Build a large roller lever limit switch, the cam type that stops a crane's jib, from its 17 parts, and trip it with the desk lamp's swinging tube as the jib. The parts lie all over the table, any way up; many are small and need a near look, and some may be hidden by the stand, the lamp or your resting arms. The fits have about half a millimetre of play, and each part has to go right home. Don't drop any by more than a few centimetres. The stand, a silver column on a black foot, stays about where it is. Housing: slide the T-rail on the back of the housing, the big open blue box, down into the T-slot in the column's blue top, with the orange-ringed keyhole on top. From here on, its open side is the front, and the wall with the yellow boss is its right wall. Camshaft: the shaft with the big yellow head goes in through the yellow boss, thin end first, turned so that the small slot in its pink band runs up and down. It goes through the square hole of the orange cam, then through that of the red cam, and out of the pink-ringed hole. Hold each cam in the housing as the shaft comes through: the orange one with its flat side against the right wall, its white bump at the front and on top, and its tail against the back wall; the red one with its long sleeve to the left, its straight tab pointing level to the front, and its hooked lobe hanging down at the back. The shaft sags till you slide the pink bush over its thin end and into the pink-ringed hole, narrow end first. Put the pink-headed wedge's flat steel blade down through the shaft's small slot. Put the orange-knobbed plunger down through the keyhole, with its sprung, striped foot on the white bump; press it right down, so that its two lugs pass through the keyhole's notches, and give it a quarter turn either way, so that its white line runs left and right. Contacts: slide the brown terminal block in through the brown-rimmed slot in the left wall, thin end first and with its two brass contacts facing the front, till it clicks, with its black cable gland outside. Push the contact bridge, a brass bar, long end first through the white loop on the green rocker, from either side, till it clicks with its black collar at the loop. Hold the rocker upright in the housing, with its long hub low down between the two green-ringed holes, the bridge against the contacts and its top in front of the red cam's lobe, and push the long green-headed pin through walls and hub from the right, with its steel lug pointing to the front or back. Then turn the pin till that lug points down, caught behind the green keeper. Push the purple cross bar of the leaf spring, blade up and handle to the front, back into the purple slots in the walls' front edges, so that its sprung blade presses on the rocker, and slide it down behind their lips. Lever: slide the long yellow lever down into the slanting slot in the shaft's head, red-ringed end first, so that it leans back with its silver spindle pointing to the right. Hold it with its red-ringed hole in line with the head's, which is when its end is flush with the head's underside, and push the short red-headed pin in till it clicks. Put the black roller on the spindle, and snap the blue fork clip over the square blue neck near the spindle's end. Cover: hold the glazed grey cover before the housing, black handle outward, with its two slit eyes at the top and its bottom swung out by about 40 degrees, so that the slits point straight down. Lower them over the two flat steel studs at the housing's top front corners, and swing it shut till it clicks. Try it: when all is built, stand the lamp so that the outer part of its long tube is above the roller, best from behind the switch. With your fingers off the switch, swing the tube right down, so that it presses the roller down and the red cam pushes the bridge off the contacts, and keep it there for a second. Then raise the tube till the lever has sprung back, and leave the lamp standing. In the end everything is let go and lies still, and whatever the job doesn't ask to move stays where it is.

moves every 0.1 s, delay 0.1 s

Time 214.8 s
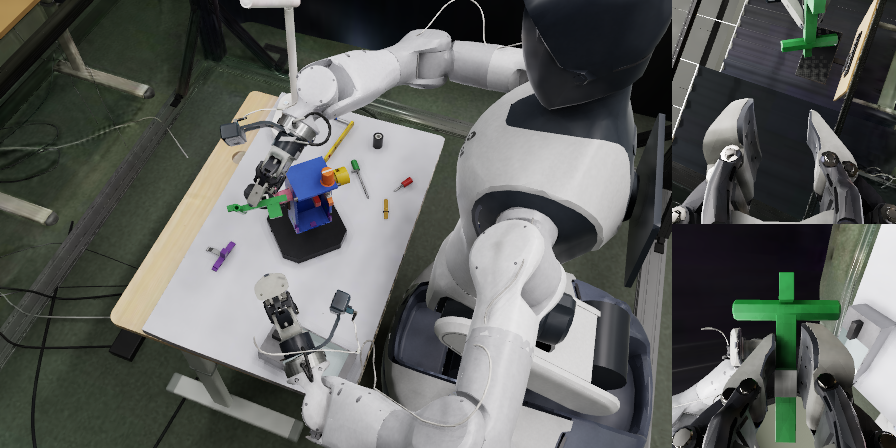C557 R460729408448542426502588548015e552724502 L470734373460467585503593537035e543698291

R495493513496503501490
R495494514496503501490
R495494516496503501490
R496495512497502501490
